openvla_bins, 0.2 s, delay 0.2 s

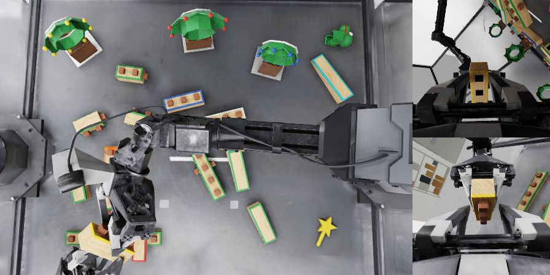R -164 173 496, -37 88 30, -48 -46 75, 51. L -163 210 518, 72 -69 3, -47 -46 75, 31. Camera 712, 1 -9 -100

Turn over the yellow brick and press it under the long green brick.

128 128 128 128 128 128 50 128 128 128 128 128 128 0
